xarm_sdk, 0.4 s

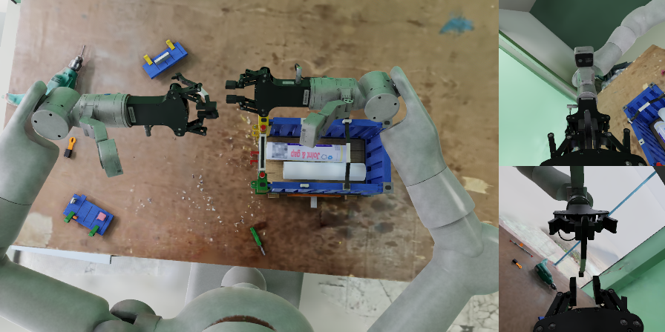R 474 94 453, -14 99 -2, 66 10 75, 22. L 423 125 497, 17 -99 4, -68 -14 -72, 8. Camera 265 32 1150, 12 2 -99, 16 -99 0
right.set_servo_cartesian([473.8, 93.7, 452.6, 91.3, -41.8, -173.1])
right.set_gripper_position(259)
left.set_servo_cartesian([423.1, 125.0, 496.7, -87.2, -43.9, -172.4])
left.set_gripper_position(94)

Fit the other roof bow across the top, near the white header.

right.set_servo_cartesian([473.7, 93.7, 452.5, 91.3, -41.8, -173.1])
left.set_servo_cartesian([415.6, 115.5, 499.2, -86.7, -42.0, -175.0])
left.set_gripper_position(0)
